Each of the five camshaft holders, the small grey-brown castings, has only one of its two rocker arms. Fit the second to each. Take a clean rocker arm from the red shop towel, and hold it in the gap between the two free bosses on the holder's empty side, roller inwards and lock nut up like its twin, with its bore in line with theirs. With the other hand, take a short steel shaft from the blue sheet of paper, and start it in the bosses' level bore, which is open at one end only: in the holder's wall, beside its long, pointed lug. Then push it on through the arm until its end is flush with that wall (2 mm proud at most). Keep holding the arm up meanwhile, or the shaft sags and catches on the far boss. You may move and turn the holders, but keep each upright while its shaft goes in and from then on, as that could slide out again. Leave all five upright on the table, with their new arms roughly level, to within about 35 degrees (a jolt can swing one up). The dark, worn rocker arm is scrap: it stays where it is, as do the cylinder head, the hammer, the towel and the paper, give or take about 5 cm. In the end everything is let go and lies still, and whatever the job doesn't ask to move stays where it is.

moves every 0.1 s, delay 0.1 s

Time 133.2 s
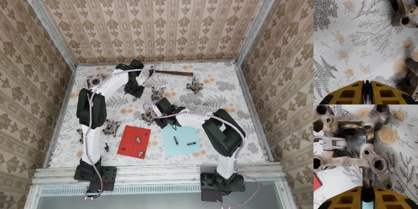C558 R496728365464587535571501571009 L466714395510598515587499451006

R496501504
R496501505
R496501504
R497501503
R498501502
R498501502
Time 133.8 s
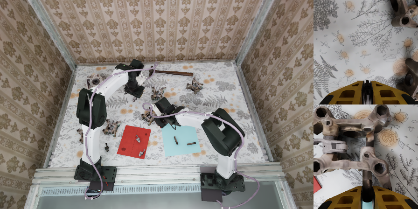C558 R495728365464586535571501571009 L466714395510598515587499451006

R499501502
hold
hold
hold
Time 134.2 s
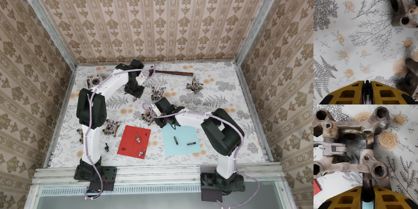C558 R495728366463586536571501571009 L466714395510598515587499451006

hold
R500500500500501500514
R500500500500501500505
hold
